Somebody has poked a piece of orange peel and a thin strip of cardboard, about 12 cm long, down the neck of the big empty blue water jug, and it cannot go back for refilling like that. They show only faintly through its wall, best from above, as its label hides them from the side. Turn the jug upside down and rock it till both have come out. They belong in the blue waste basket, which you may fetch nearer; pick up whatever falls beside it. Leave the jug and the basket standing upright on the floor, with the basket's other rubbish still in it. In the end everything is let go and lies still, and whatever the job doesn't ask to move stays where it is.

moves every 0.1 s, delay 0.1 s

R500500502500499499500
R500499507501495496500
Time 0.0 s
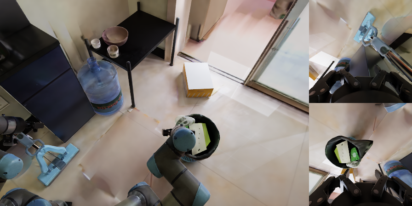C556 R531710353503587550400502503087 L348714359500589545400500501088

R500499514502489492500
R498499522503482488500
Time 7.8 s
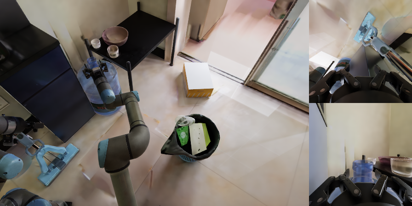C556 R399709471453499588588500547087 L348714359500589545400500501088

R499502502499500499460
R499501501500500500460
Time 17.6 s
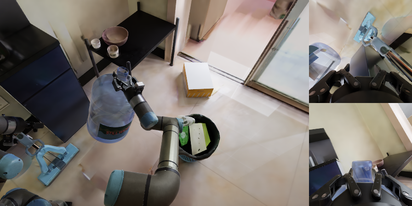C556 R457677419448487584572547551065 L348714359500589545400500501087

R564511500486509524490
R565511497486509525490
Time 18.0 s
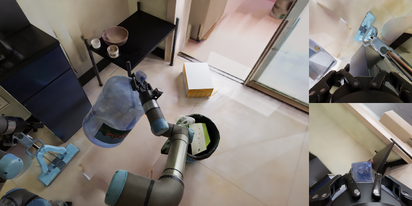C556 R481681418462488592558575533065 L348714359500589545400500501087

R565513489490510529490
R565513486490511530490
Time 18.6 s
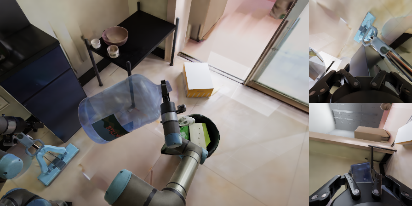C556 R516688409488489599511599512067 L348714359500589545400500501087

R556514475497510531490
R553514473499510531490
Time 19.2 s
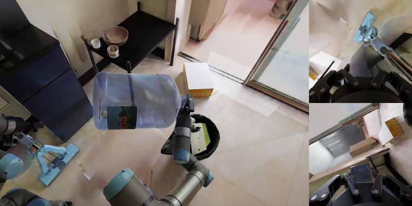C556 R544696394514491599456589515069 L348714359500589545400500501087

R537513472505509526490
R533512473505509524490
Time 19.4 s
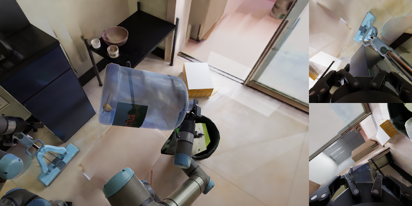C556 R551698388521490597443580520069 L348714359500589545400500501087

R529512474505508522490
R526510476505507520490
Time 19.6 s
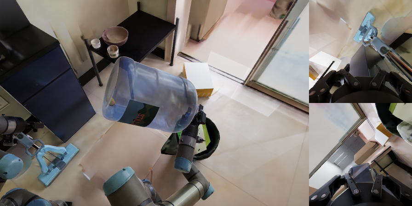C556 R557700383528491596433570526069 L348714359500589545400500501087

R522510478506506519490
R519509480506506516490
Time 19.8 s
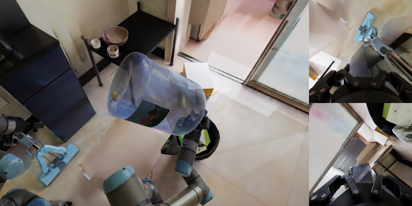C556 R562702379533491594426560532069 L348714359500589545400500501087

R516508482505506514490
R514507485504505512490
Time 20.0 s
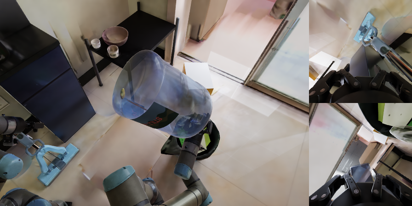C556 R565704375538491592422551537069 L348714359500589545400500501087

R511505488503504510490
R509505491503503507490
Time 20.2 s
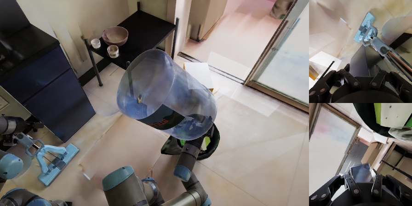C556 R567705372541491591420544541069 L348714359500589545400500501087

R505503495502501504490
R503502498
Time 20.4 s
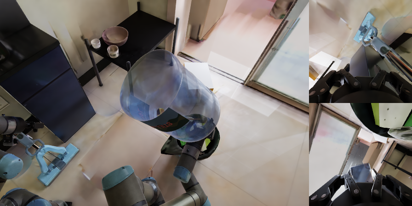C556 R568705371543491590419540543069 L348714359500589545400500501087

hold
hold
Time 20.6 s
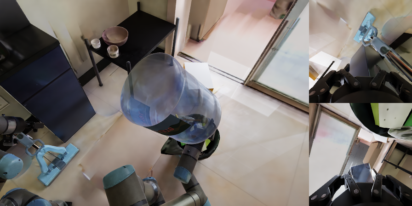C556 R568705370543491590419539543069 L348714359500589545400500501087

hold
hold
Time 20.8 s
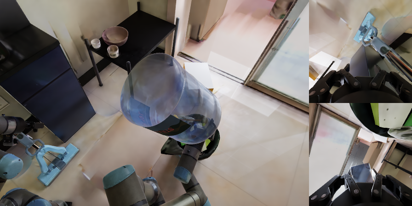C556 R568705370543491590418539543068 L348714359500589545400500501087

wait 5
R500503500499500502490
R500506501499501504490
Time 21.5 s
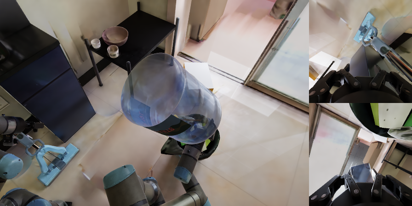C556 R569706370543491590418539543068 L348714359500589545400500501087

R500510501499501507490
R500512502499500509490
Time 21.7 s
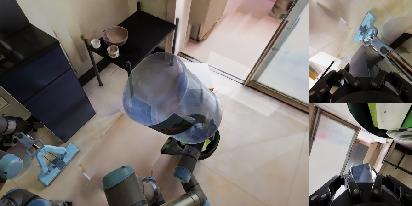C556 R569707371544493590417536543068 L348714359500589545400500501087

R500513501499500510490
R499509501499500507490
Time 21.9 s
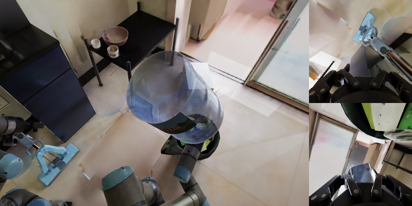C556 R569710371544497590415531543068 L348714359500589545400500501087

R499508500499501506490
R500508501499500505490
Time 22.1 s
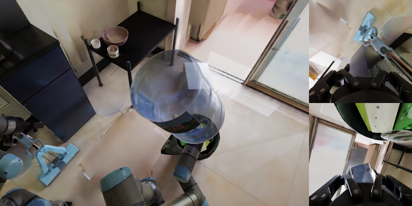C556 R569711371544499590414527543068 L348714359500589545400500501087

R499508501499500506490
R500507501499500505490
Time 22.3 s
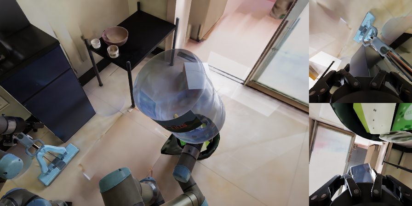C556 R569713371544502590413524543068 L348714359500589545400500501087

R499507501499500505490
R499506500500500505490
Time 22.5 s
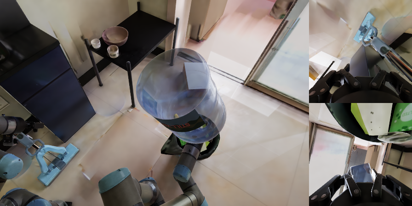C556 R569715372544504590412522543068 L348714359500589545400500501087

R499505500500500504490
R500504500500500504490
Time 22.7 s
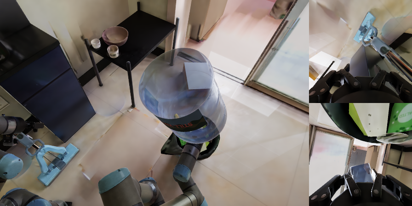C556 R569716372544506590411519543068 L348714359500589545400500501087

R500502501
R499502500500500502490
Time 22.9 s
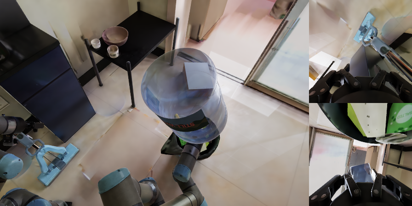C556 R569717372544507590411517543068 L348714359500589545400500501087

R499502500500500502490
R500503500500500503490
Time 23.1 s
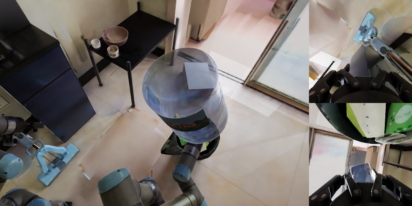C556 R569717372544507590411515542068 L348714359500589545400500501087

R500502501500500503490
R499502500500500503490
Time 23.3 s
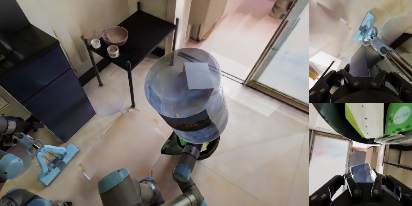C556 R569718372544508590410513543068 L348714359500589545400500501087

R499501500
R499501500500501502490
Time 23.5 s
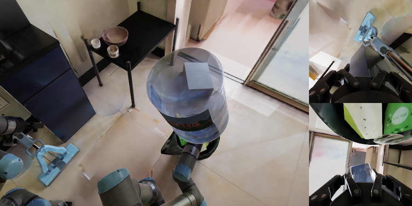C556 R569719372544509589410512543068 L348714359500589545400500501087

R500501500500500502490
R500502500500500503490
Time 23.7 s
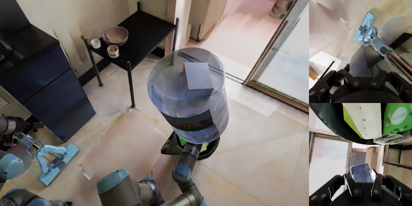C556 R569719372544510589410510543068 L348714359500589545400500501087

R500501500
R499502501500500502490
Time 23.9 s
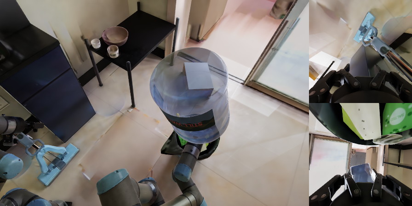C556 R569720372543511589410509543068 L348714359500589545400500501087

R499501501500500502490
R499502500501501505490
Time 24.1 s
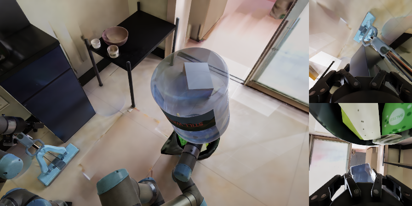C556 R569720372543512589410507543068 L348714359500589545400500501087

R500500500503501507490
R500501500503501508490
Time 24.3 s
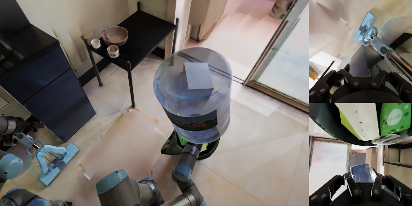C556 R569721372543512589410504543068 L348714359500589545400500501087

R500500500504501508490
R499499500504501509490
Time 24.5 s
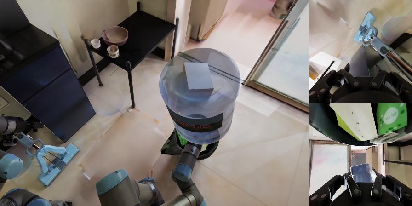C556 R569721372543513589410498544068 L348714359500589545400500501087

R499498500505502510490
R499499500505502511490
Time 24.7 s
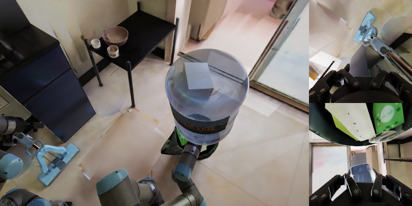C556 R569721372543513589411491545068 L348714359500589545400500501087

R500498500505502510490
R500498500505501510490
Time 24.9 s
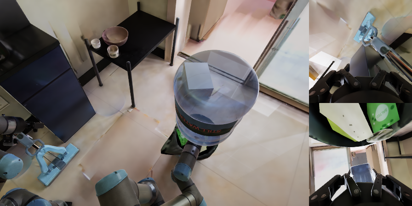C556 R569721372544513589413483545068 L348714359500589545400500501087

R500498500505501510490
R500498500506501511460
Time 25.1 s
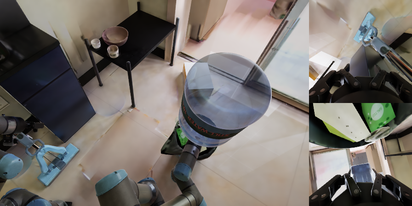C556 R569721372543513589414476545067 L348714359500589545400500501087

R500498500506502510460
R499498500505502510460
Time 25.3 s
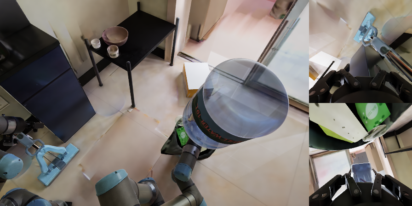C556 R569721372543513589417468545065 L348714359500589545400500501087

R499498500504501509460
R499498500504501508460
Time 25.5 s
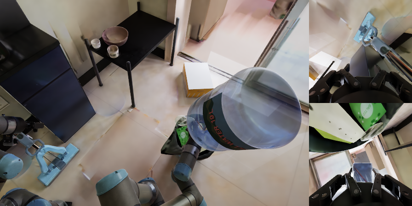C556 R569721372544513589420461545064 L348714359500589545400500501087

R500497500504501505460
R500498500503501503490
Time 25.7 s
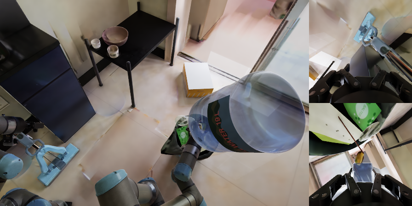C556 R569721372543513589422455544064 L348714359500589545400500501087

hold
hold
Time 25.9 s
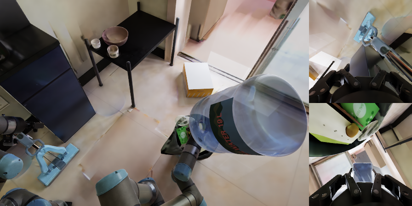C556 R569721372544512589423453544064 L348714359500589545400500501087

hold
hold
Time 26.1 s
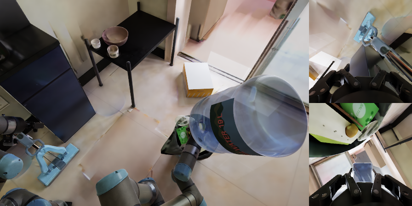C556 R569721372544512589424453544064 L348714359500589545400500501087

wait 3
R501499500
R503498500501501502490
R507497500502502504490
